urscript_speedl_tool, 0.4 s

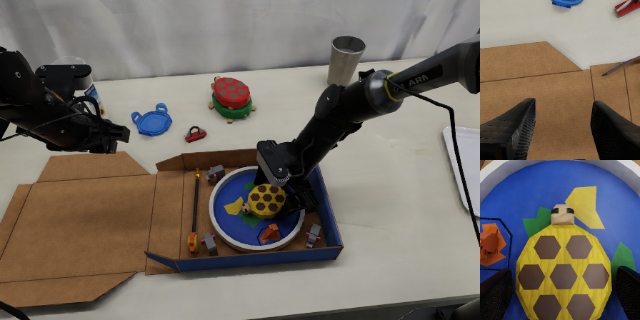R 53 511 316, -45 87 -19, -41 -1 91, 81. L -252 384 345, 3 92 40, 100 1 -8, 44. Camera 548, -1 78 63, 100 2 0

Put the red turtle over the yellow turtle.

speedl(in_tool([0.000, -0.001, -0.004, 0.01, 0.00, 0.01]), a=5) # right
rq_move(48) # right
speedl(in_tool([0.000, 0.000, 0.000, 0.00, 0.00, 0.00]), a=5) # left
rq_move(141) # left
